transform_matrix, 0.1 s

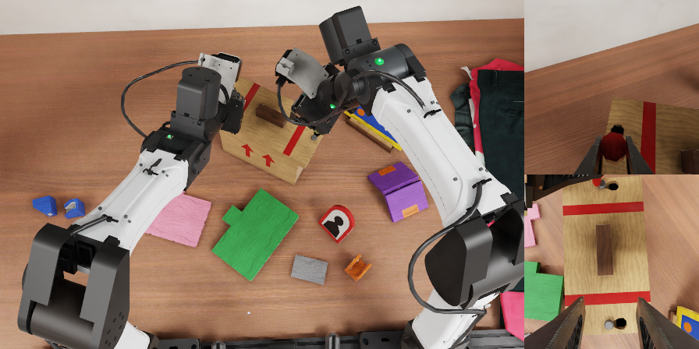R 406 -51 209, 27 41 -87, 83 -56 -1, 40. L 468 81 178, 78 -25 -57, -31 -95 -1, 17. Camera 24 31 896, 36 -1 -93, -4 -100 0
right matrix: 0.493 0.828 0.267 0.406 0.721 -0.561 0.407 -0.051 0.487 -0.008 -0.873 0.209; gripper: 0.040
left matrix: 0.534 -0.315 0.785 0.468 -0.189 -0.949 -0.252 0.081 0.824 -0.014 -0.566 0.178; gripper: 0.017

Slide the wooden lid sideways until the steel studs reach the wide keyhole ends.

right matrix: 0.493 0.828 0.268 0.406 0.720 -0.561 0.408 -0.051 0.488 -0.008 -0.873 0.209; gripper: 0.039
left matrix: 0.588 -0.299 0.751 0.447 -0.197 -0.954 -0.226 0.110 0.785 -0.015 -0.620 0.213; gripper: 0.000
